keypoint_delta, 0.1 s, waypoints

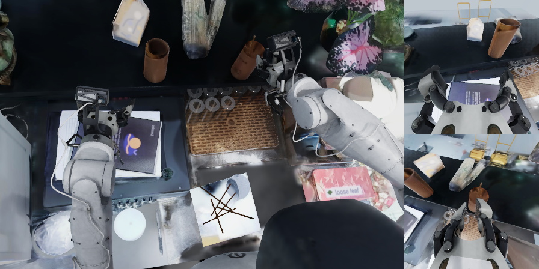R 311 700 517, -36 43 83, 91 -4 41, 19. L -101 777 388, 3 27 96, 100 -2 -3, 120. Camera 1072, 18 92 35, 98 -20 0

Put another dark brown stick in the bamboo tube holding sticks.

R504498426487537465490534479
